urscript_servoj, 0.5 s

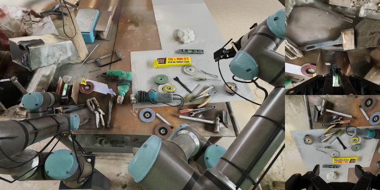R joints 45 -127 110 -94 -70 -41, 371 -389 434, 48 0 -88, 1 100 1, 87. L joints 89 -95 153 -183 -87 -5, 406 472 106, 58 5 -82, -9 100 0, 13. Camera -160 -17 969, 55 0 -83, -2 -100 -1
servoj([0.7838, -2.2127, 1.9120, -1.6370, -1.2297, -0.7109]) # right
rq_move(2) # right
servoj([1.5564, -1.6583, 2.6743, -3.1974, -1.5166, -0.0820]) # left
rq_move(216) # left

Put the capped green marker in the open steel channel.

servoj([1.5584, -1.4551, 2.6945, -3.4199, -1.5180, -0.0800]) # left
rq_move(254) # left
